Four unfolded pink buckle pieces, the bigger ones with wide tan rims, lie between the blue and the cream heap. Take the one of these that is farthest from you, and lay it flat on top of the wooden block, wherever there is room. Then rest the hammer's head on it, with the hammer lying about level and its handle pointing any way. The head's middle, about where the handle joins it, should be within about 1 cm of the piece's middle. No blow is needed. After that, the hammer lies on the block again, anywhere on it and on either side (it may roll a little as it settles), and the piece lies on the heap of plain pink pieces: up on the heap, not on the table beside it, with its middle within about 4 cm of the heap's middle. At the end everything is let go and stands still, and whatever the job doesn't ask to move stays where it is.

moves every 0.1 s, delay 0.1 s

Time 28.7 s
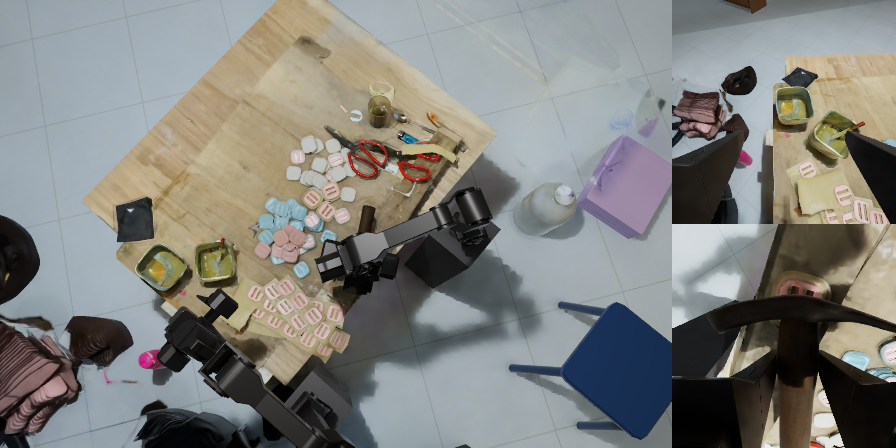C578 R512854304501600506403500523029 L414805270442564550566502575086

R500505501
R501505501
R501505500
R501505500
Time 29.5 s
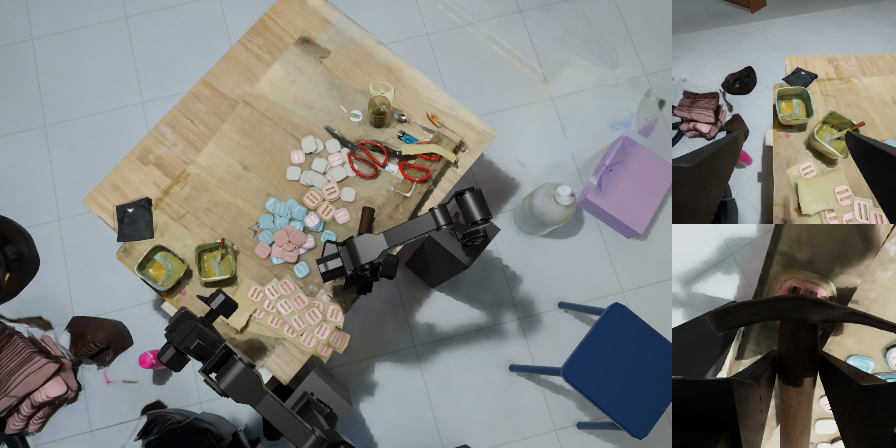C578 R512856304500600507403499523029 L414805270442564550566502575086

R501505500
R501505501
R501504500
R501504500
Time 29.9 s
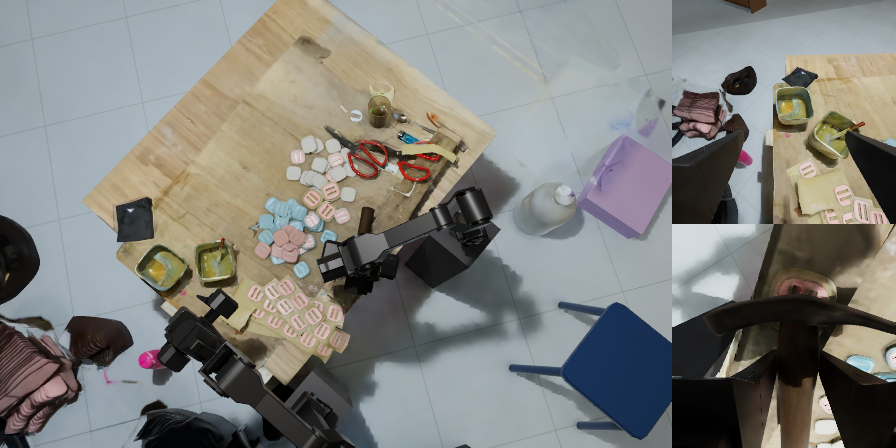C578 R512857304500600507403498523029 L414805270442564550566502575086

R501504500
R502504500
R501504500
R501504501
R501504501
R501504500
R501504500
R501504500
R501504500
R501504500
R501504500
R501504500
R501504500
R501504500
R502498501
R503492502500501499490
R502490502
R505492505499503499490
R508495508499505500490
R507498506499504500490
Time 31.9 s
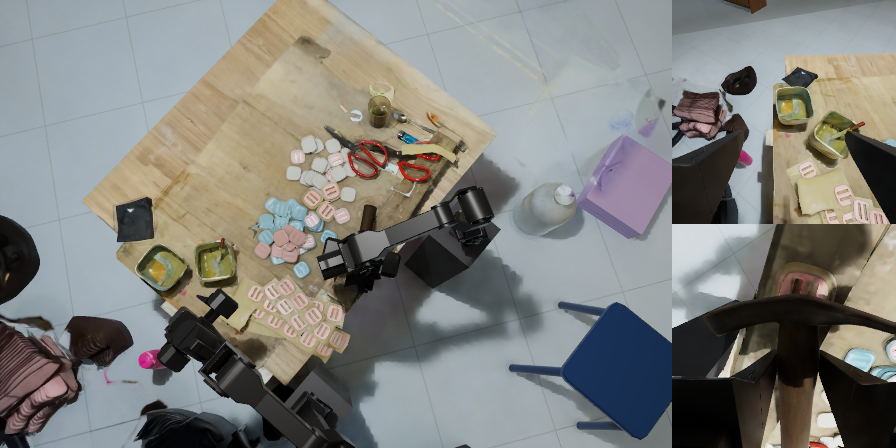C578 R513854306501600506403500525029 L414805270442564550566502575086

R508499506499504500490
R508500507499505500490
R508501508499506500490
R507501507499506500490
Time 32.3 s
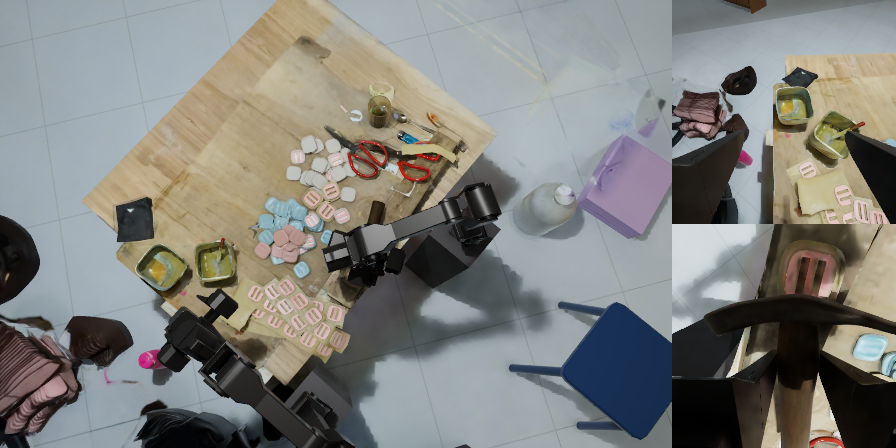C578 R516854308501600505405500532029 L414805270442564550566502575086

R507500506499505500490
R507500506499504500490
R505500506499504500490
R504500504499503500490
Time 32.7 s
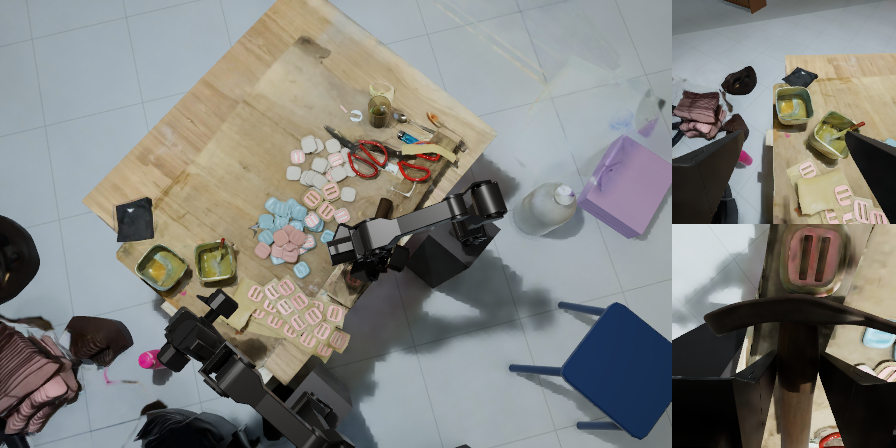C578 R519854311502600504407500538029 L414805270442564550566502575086

R504501503
R504502503499502501490
R504503503
R503503503
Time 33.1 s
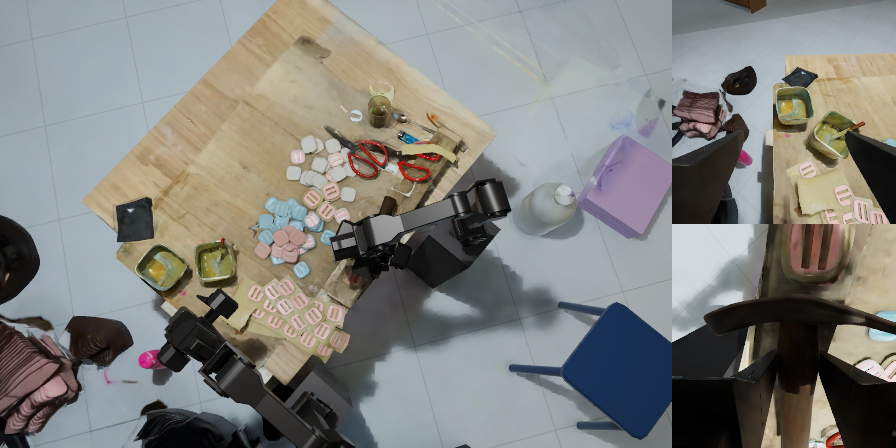C578 R521854312501600503409500541029 L414805270442564550566502575086

R503502503500501500490
R503502503
R503502503500502500490
R502501502
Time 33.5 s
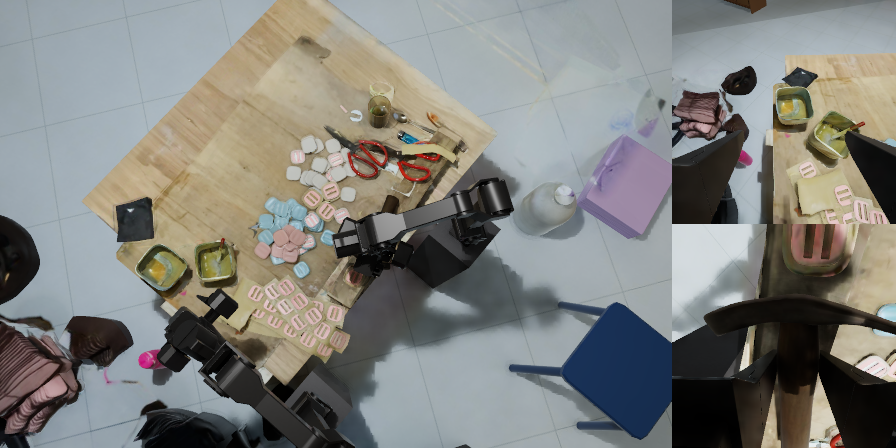C578 R522855313501600503409499542029 L414805270442564550566502575086

R502503501
R502504500
R502505501
R501505501
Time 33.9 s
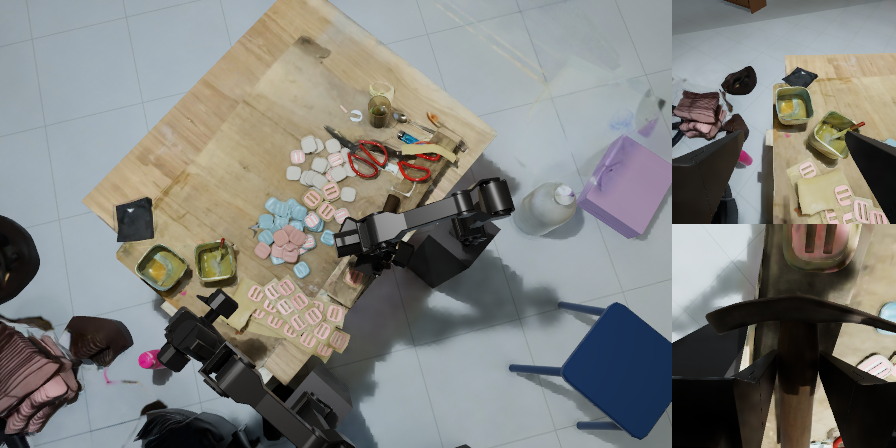C578 R522856314501600503410499543029 L414805270442564550566502575086

R501505501
R501503500
R502502501
R501502501
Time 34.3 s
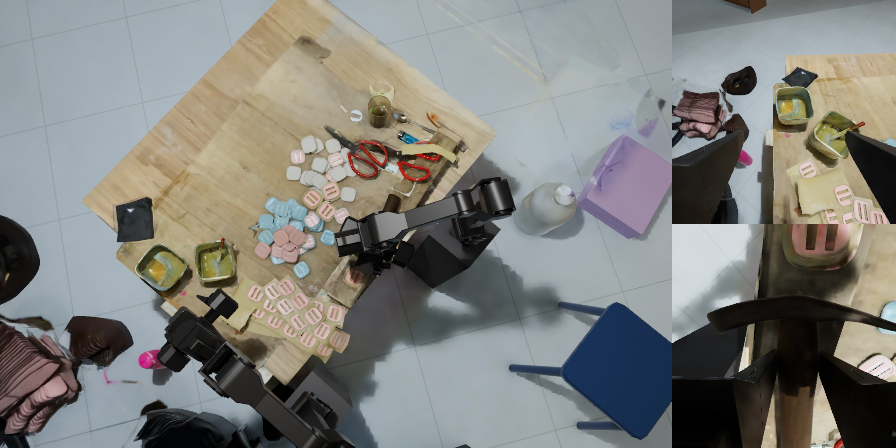C578 R522857314500600502410499543029 L414805270442564550566502575086

R501502500
R501502500
R501502500
R501502501
R501502501
R502502500
R502502500
R501502500
R501502501
R501502500
hold
R501501500500500499529
R501501500500500499529
R501495499500500499527
R500488499500500500506
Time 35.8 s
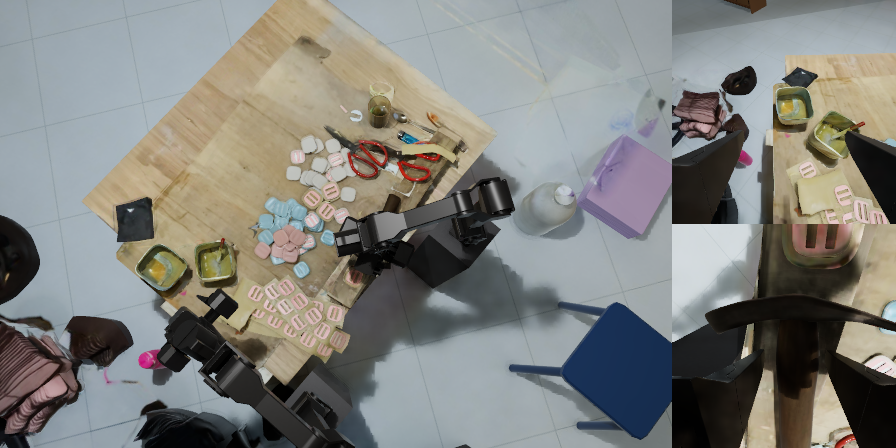C578 R522857314500600503410499543055 L414805270442564550566502575086

R498485498
R499485498
R498487498
R499487499
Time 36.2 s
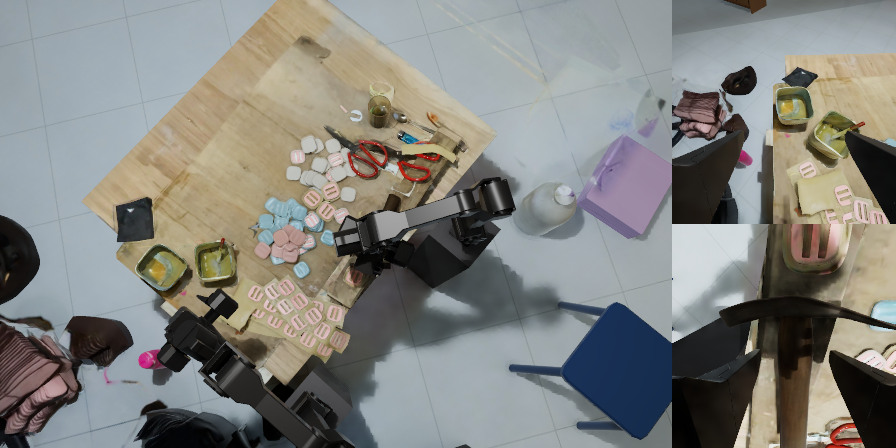C578 R522852314501600503410499543057 L414805270442564550566502575086

R499486499
R499485498
R499485498
R499487498
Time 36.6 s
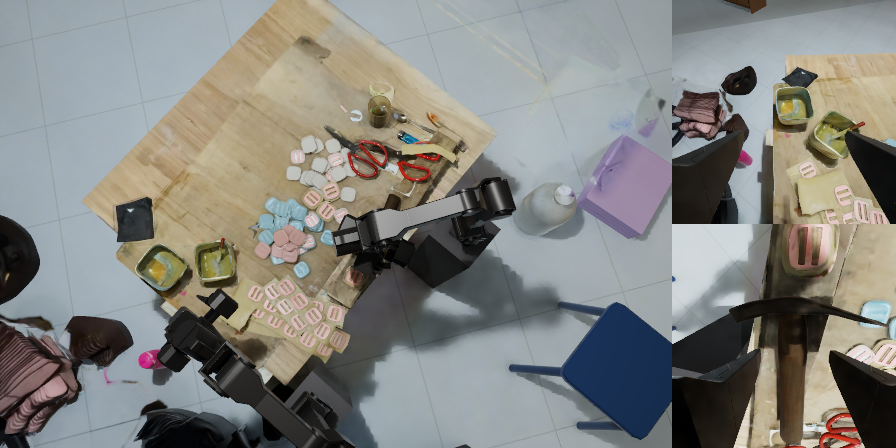C578 R521846313500600503410499543057 L414805270442564550566502575086

R500493499
hold
hold
hold
